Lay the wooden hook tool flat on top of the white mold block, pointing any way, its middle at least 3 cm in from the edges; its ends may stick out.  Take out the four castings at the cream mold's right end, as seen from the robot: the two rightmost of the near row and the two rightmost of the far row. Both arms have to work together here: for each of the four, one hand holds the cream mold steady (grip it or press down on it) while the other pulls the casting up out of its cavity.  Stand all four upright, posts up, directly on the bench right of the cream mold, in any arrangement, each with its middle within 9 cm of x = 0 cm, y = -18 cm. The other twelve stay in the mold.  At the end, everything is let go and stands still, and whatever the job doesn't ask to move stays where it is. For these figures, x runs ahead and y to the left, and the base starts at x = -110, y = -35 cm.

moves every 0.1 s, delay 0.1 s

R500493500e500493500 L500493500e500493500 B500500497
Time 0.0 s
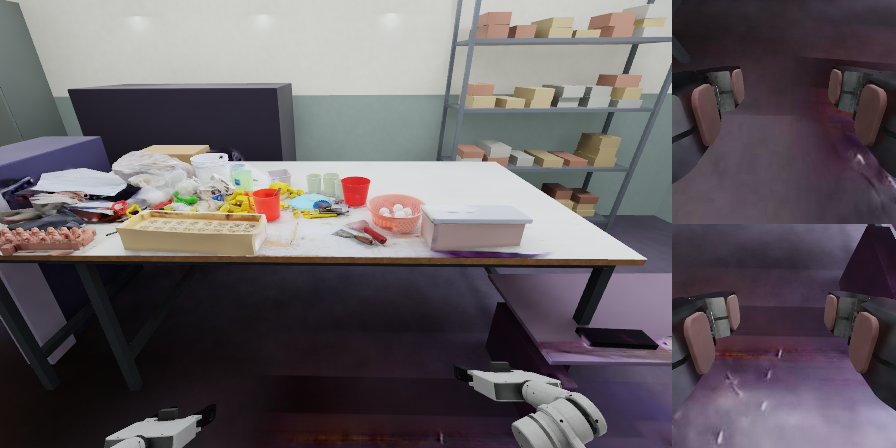C527 R611708419501567574600501498101e620651258 L396731401498569572600500503102e395655238 E500526

R498486499e499486501 L500485502e498486501
R498483500e499482501 L500482502e498482501
R498483500e499482501 L500482501e499482500
R498483499e499482500 L499482501e499482500
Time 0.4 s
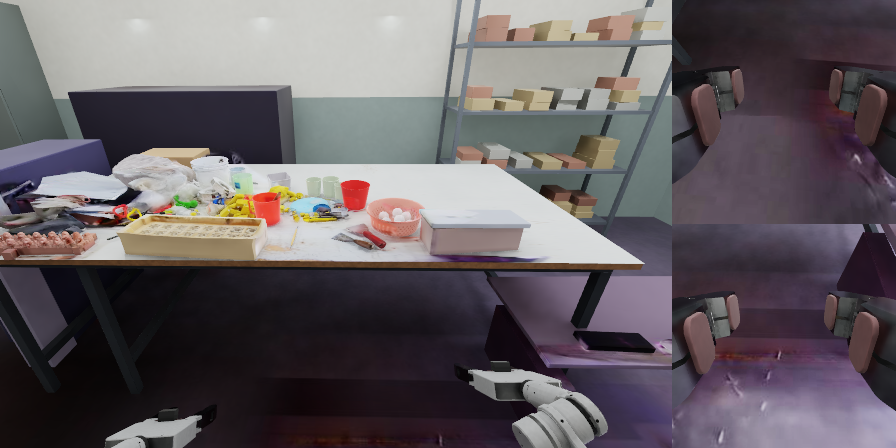C527 R604707417502567574600501496101e611652255 L389731401499569572600500502102e385655238 E500526

R499483500e500483500 L500482501e499483500
R499483500e500483501 L500481501e499483500
R498483500e499482500 L500482501e499482500
R498483499e499482500 L500482501e499482500
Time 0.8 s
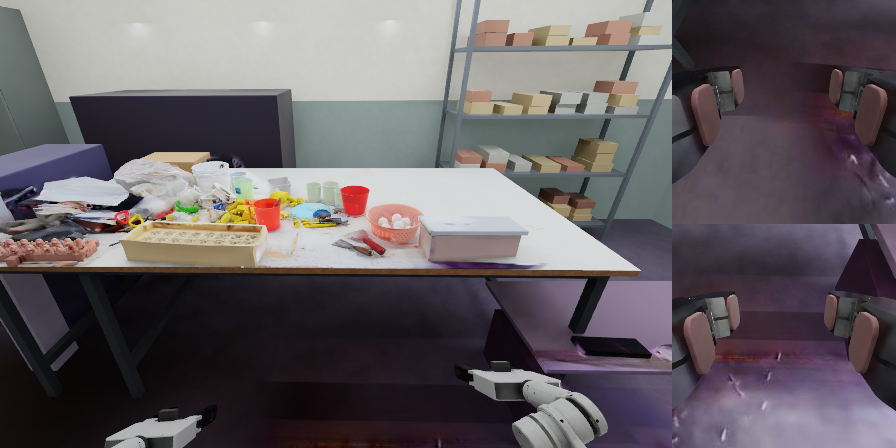C527 R607709419502567574600501497101e615653257 L392733402498569572600500503102e389657239 E500526

R499483499e500483500 L500482501e499482500
R498483500e500483500 L499482501e499483500
R498483500e499482501 L500482500e499482500
R499483500e499482500 L500482501e499482500
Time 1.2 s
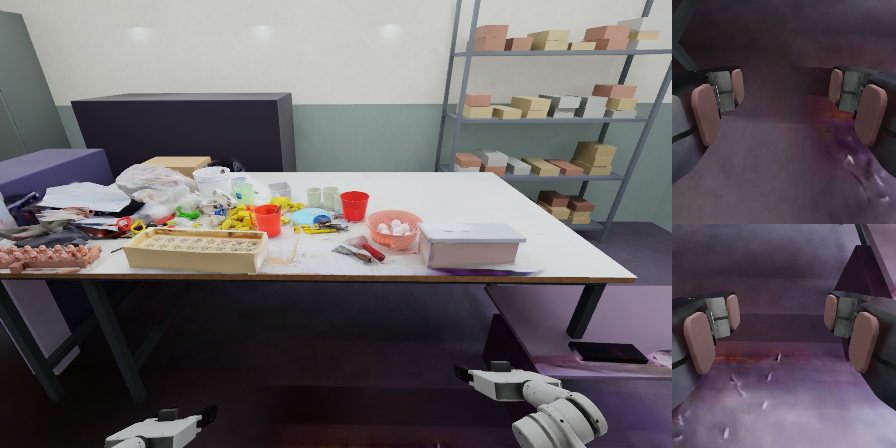C526 R607707420501567574600501498101e617651258 L393731401497569572600500504102e391655238 E500526

R499483499e500483500 L500482501e499482501
R498483499e500483500 L500483501e499483500
R498483500e499483500 L500483501e499483500
R499483500e499482501 L500482501e499482500
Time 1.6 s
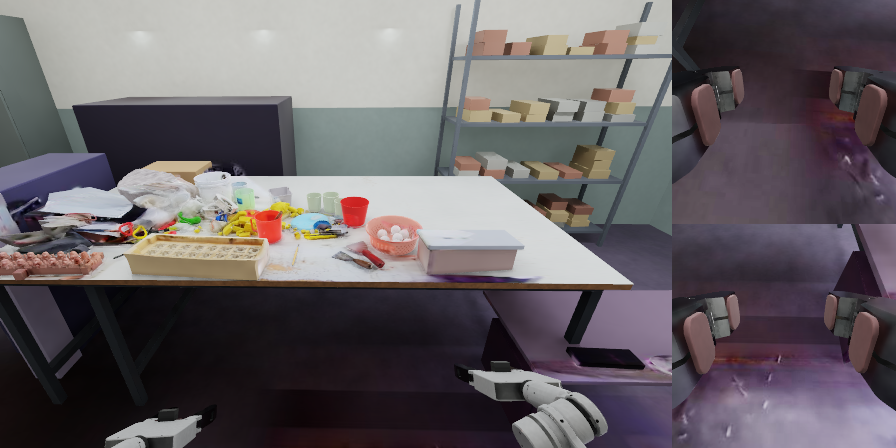C527 R606705420501567574600501498101e615649258 L391729400498569572600500504102e389653238 E500526

R498483500e499482500 L500482501e499482500
R498483499e500483500 L500482501e499482500
R498483499e500483500 L500482501e499483500
R499483500e499483500 L500482501e499482500
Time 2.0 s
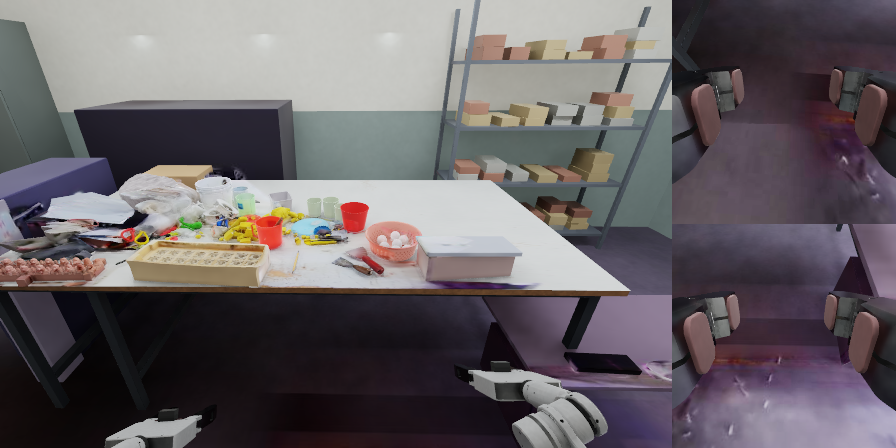C527 R611706422501567574600501497101e619651260 L396730403498569572600500503102e394654241 E500526

R499483500e499482501 L500482501e498482500
R498483499e500482500 L500482501e499482501
R498483499e500483500 L499482501e499483500
R498483500e499483501 L499482501e499483500
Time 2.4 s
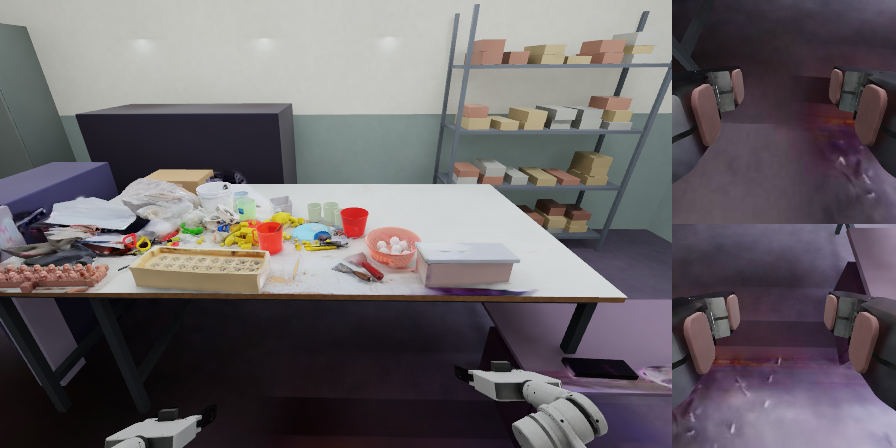C526 R605708420502567574600501497101e613652258 L390732403498569572600500503102e387655240 E500526

R499483500e499482501 L500482501e499482500
R499483500e499482500 L500482501e499482500
R498483500e499483500 L500482501e499482501
R498483499e500483500 L500482501e499483500
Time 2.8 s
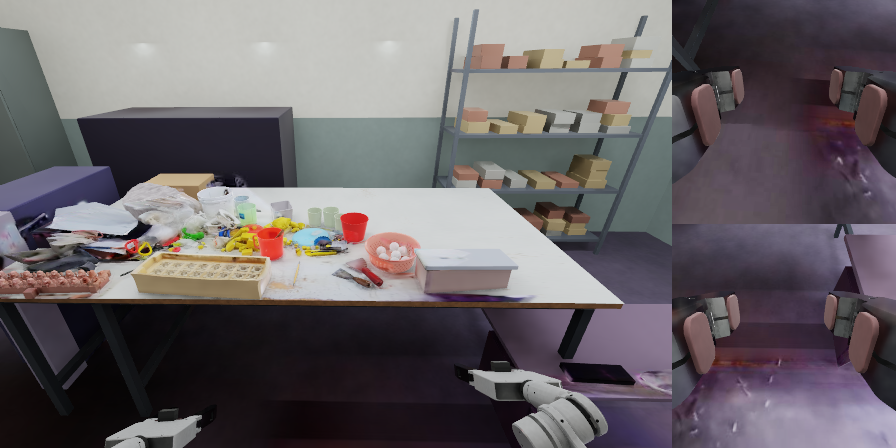C527 R605705416502567574600501497101e612650254 L390729399498569572600500502102e386653237 E500526

R498483499e500483500 L500482501e499482500
R499483500e499482500 L500482501e499482501
R499483500e499482500 L500482501e499482501
R498483499e500483500 L499482501e498483501
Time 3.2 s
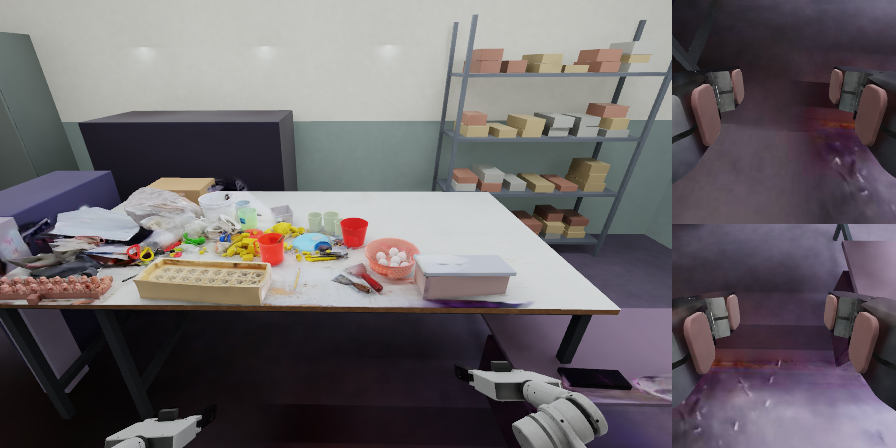C527 R606707417502567574600501497101e614652255 L391731400498569572600500502102e388655238 E500526

R498483499e500483500 L499481501e498483501
R499483500e500482500 L500482501e499482501
R499485500e499484501 L500484501e499484501
R498492500e499492500 L500491501e499492501
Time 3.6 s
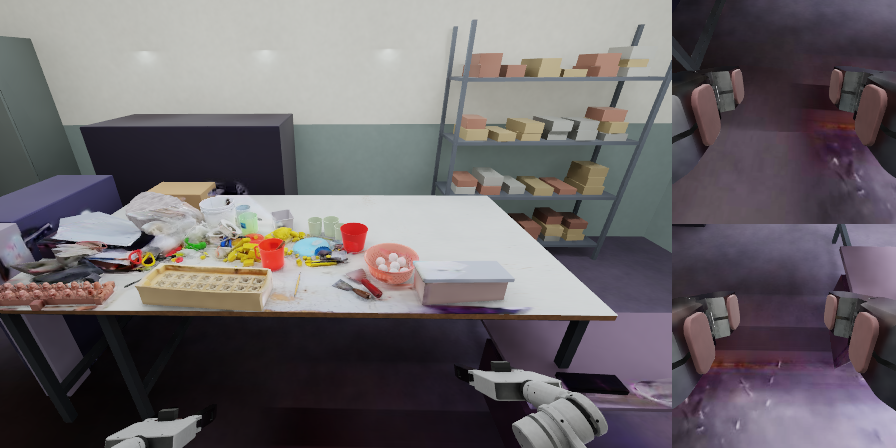C526 R607705418502567574600501496101e614650256 L392728402499569572600500502102e388653240 E500526

R498498500e499498500 L500497501e499498501
Re500500500 Le499500501
Re500500500 Le499500501
Re499500500 Le499500501
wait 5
R499491492499502500500 L520487500501503500500
R498483484498504500500 L540475500503506499500
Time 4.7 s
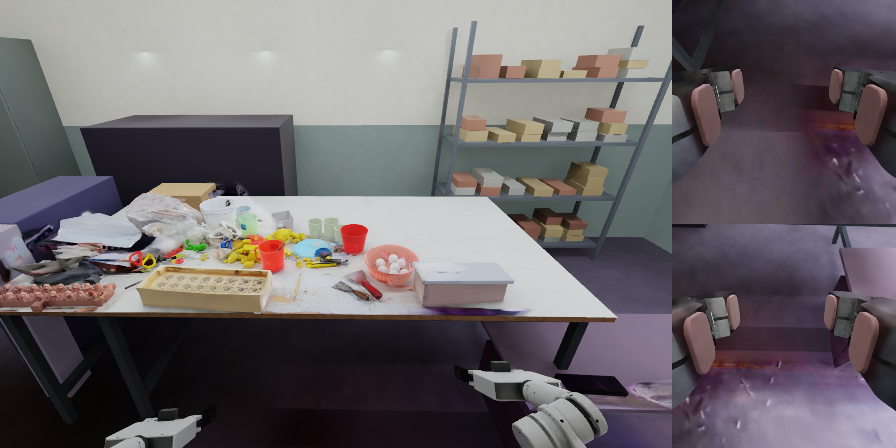C526 R607709417503568573600501495101e615654256 L395731401499569573600500501102e390657238 E500526

R497479483498505501500e510498501 L547472499504507498500
R497480482498505501500e515496503 L546473498503507499500
R499479483498504499500 L546472499503507499500
R498480483497505500500 L546472499504507499500
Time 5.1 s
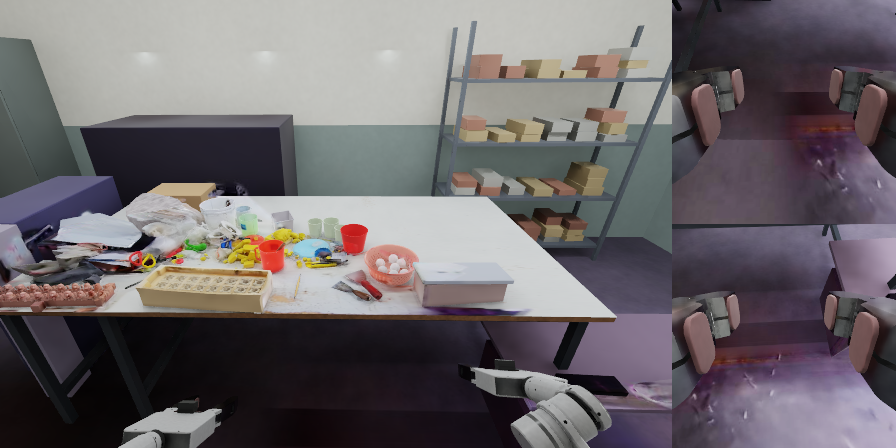C526 R607700409508571570599501488101e616653257 L415719401508564576600498490102e392658236 E500526

R496479484498505501500 L546472498504507499500
R497479484498504501500e498498506 L546472498503508499500e500500503
R497480483498504501500e498497508 L546472499503508499500e499500506
R498479483498505500500 L546472499503507499500
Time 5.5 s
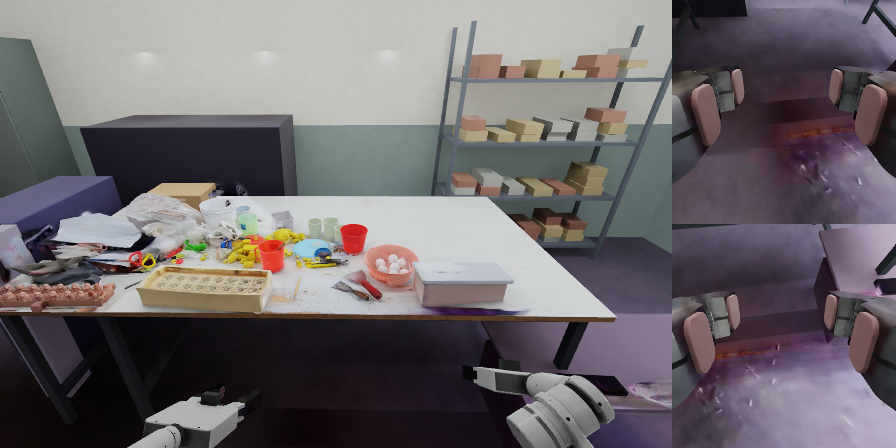C526 R606693402512573567598502481101e613653259 L433709400517561578598498480102e394658236 E500526

R497480483498505501500 L546471499503507499500
R496479484498504501500 L546471499504507498500
R497479483498505500500 L546471500504507498500
R497479484498505501500 L546472499503507499500e474497526
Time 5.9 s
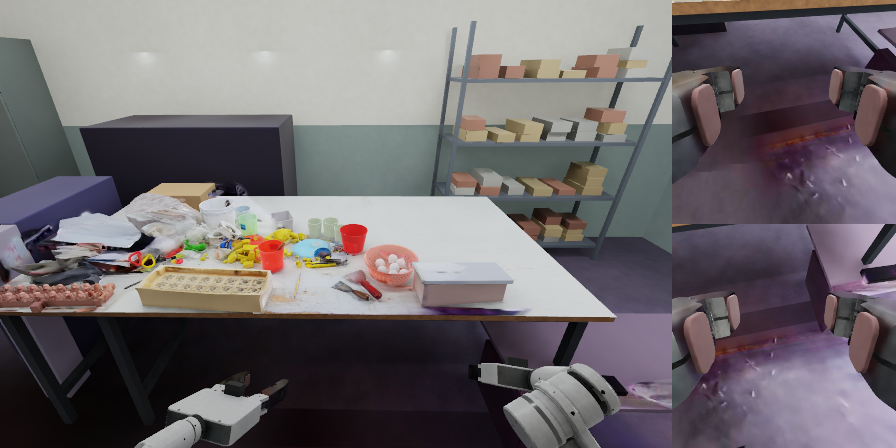C526 R605685394516576563596501473101e608652263 L452697400526556578595497470102e395658240 E500526

R496480484497504501500 L546471499504508500500
R497479484498505501500 L546471499504508500500
R496478484498505501500 L546471500504507499500
R497480483498505500500 L546471499504507499500
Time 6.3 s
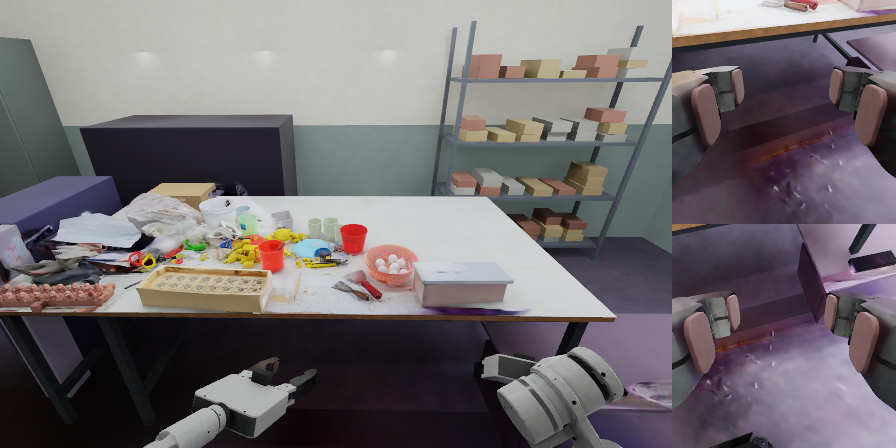C526 R605677386520579558594501466101e602650269 L473684399536552578592497460102e389657250 E500526

R496479484498505501500 L546471499503507499500
R497480483498504501500 L546470500503508499500
R497478485498504500500 L546470500504507499500
R497479484498505500500 L546470500504507499500
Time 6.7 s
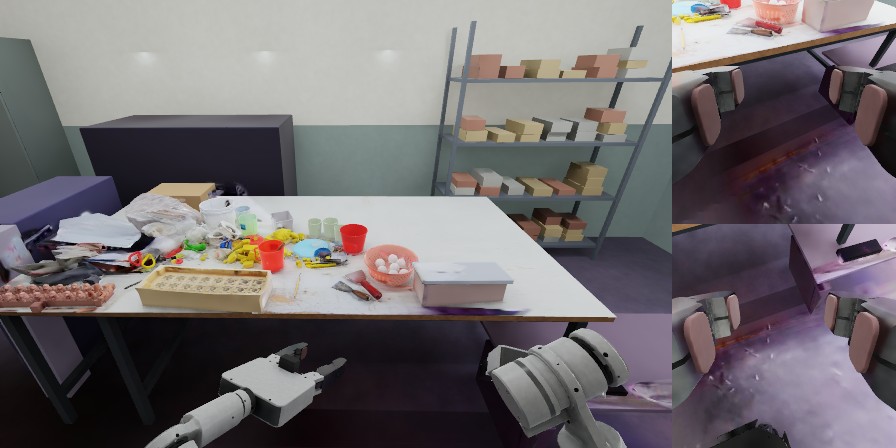C526 R604669378524581554591500459101e596647276 L492672399545547576587498450102e394656259 E500526

R497479484498505501500e493487521 L547471499503507499500
R497480484498505501500e495486522 L545470500504507499500
R499487492 L526482499503504499500
R498495500 L506495500
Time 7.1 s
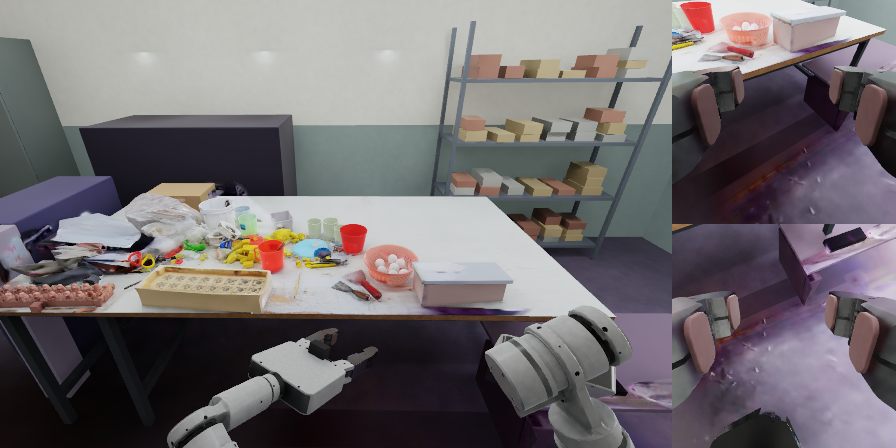C526 R603661371527583549588499452101e592642284 L511660399553542573581500442102e401654266 E500526

hold
hold
hold
hold
E289608
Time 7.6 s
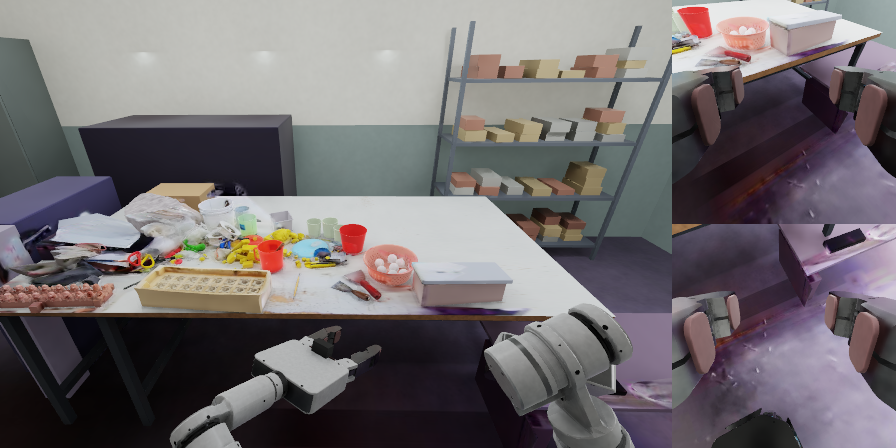C526 R603660371527583549588500452101e592642284 L512660398553542573581500441102e401654267 E495529

E289608
E336562
E406515
E476501
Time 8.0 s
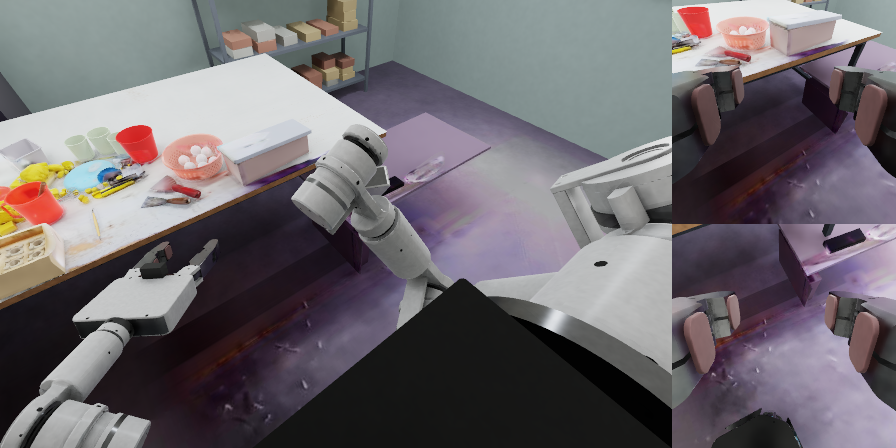C548 R501655402492583556599500515101e545637327 L412655369498542591600500502102e404649198 E462548

hold
hold
B504503503
B508506506
B511510508
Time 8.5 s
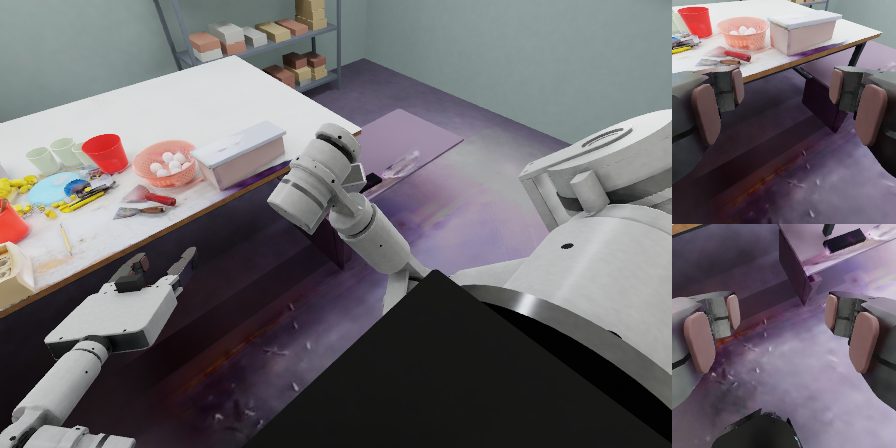C548 R482649407487583555597500524101e532631336 L397648366490542590599500511102e403642194 E458548

B514512509
B515513510
B515513511
B515513511
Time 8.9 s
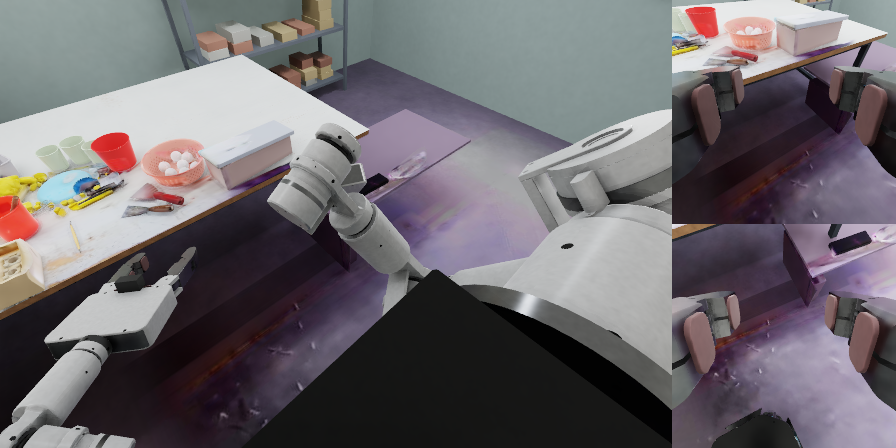C548 R484652406487583555597500524101e535634335 L398652365489542590599500512102e406646193 E458548

B515513511
B515513511
B516513511
B516513511
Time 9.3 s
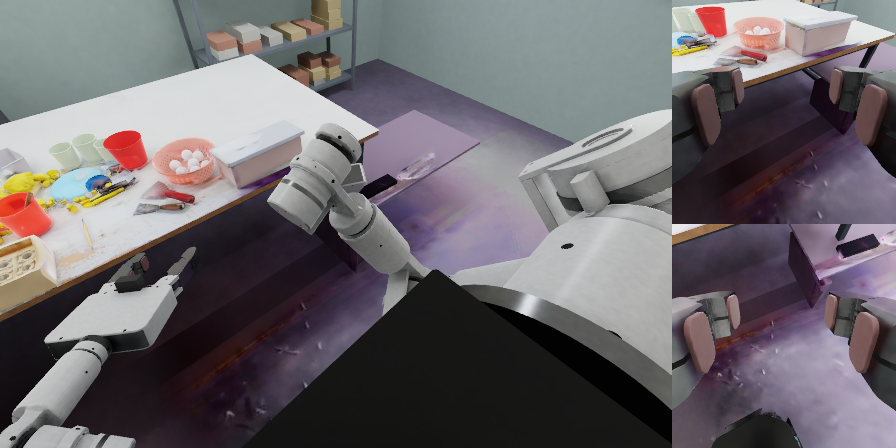C549 R483657397486583555597500525101e534639327 L398657356489542590599500512102e406651184 E458548

B516513511
B515513511
B515514511
B515514511
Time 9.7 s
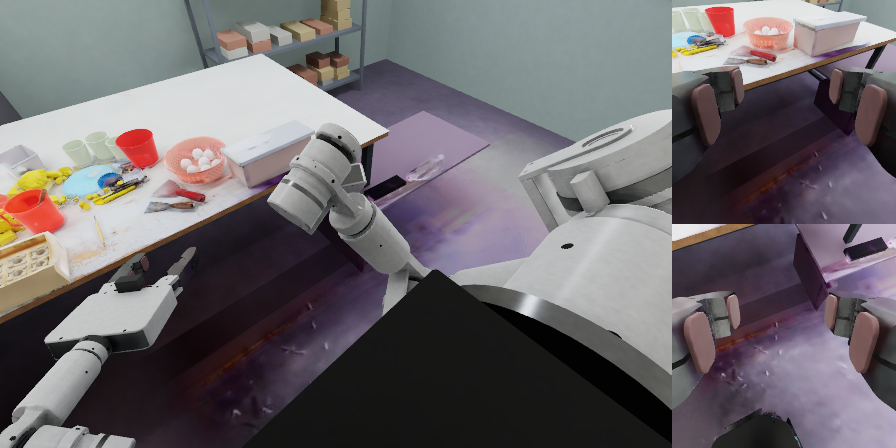C548 R483653401487583555597500524101e533634330 L397652360490542590599500511102e404646188 E458548

B515513511
B516513511
B516513511
B516513511
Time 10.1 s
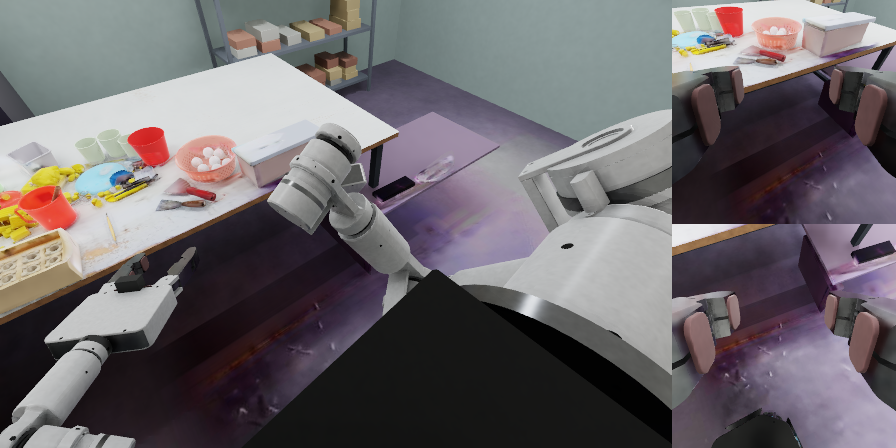C548 R486654402487583555597500524101e536635331 L400653362490542590599500511102e406647190 E458548

B515513511
B515513511
B515513511
B515513511
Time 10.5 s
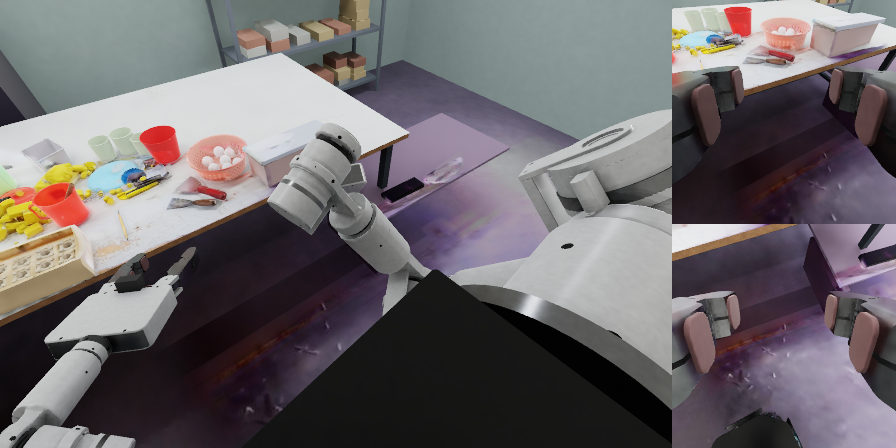C548 R482654401487583555597500524101e533636330 L397653360490542590599500512102e404647188 E458548

B516513511
B516513511
B516513511
B515513511
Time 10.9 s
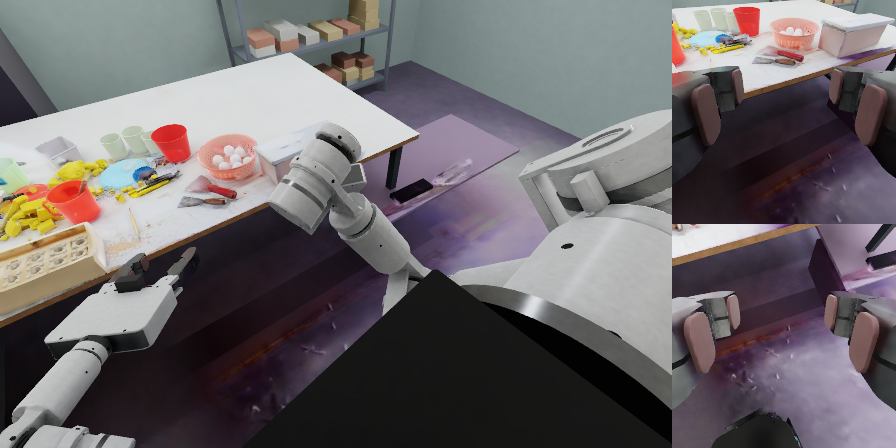C548 R486655405487583555597500524101e536637333 L400655364490542590599500511102e406649192 E458548

B515513511
B515513511
B515513511
B516513511
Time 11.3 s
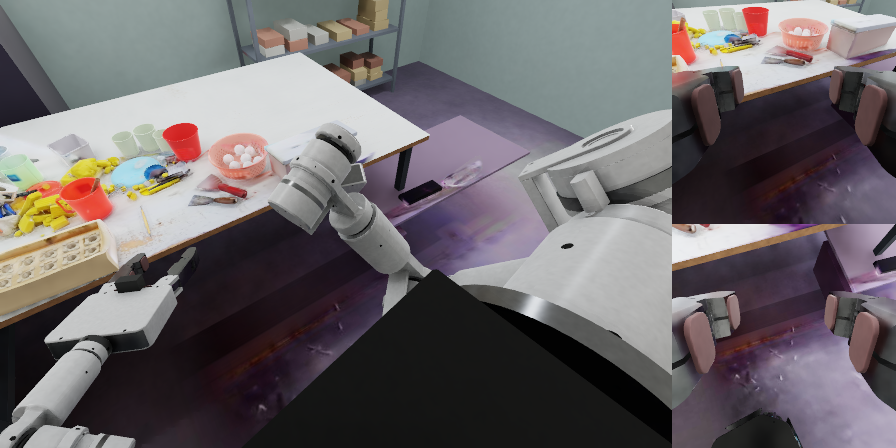C548 R483654403486583555597500525101e534636332 L398654361489542590599500512102e406648190 E458548

B516513512
B516513512
B515513511
B515513511
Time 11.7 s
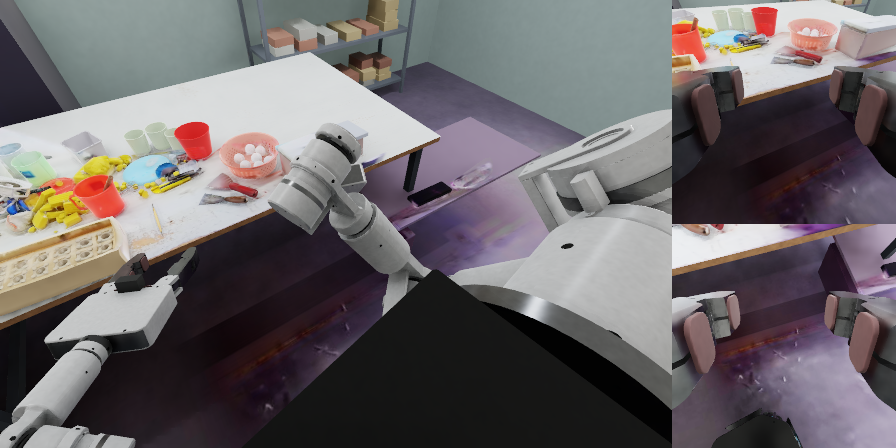C548 R483654404487583555597500523101e533636333 L397654364490542590599500511102e403648192 E458548

B515513511
B515513511
B516513511
B516513511
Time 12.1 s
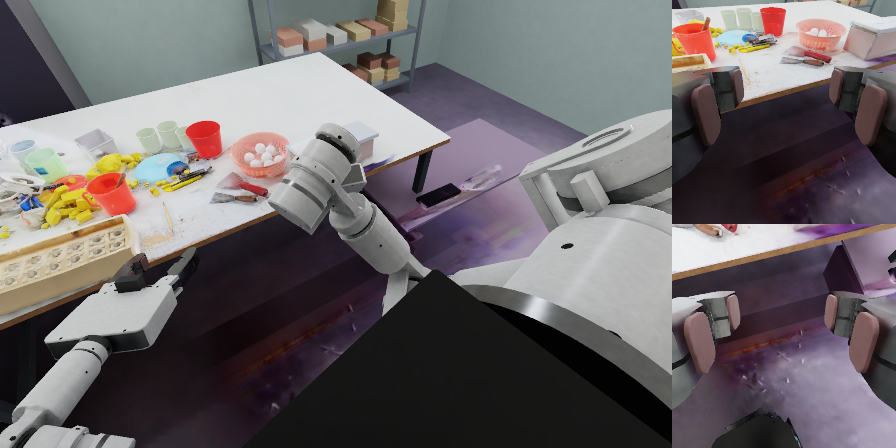C549 R483657399487583555597500524101e534639328 L397657358490542590599500511102e404650186 E458548

B516513511
B516513511
B515513511
B515513511
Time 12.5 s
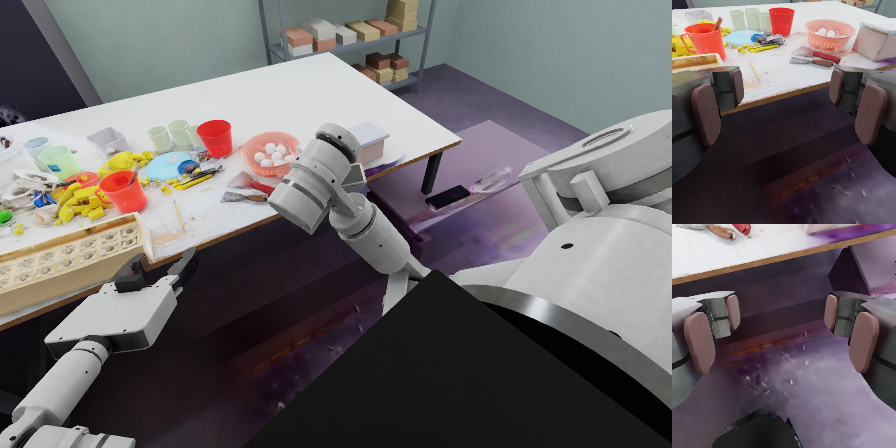C548 R482655401486583555597500525101e533636330 L397654360489542590599500512102e405648188 E458548

B515513511
B515513511
B516513511
B516513511
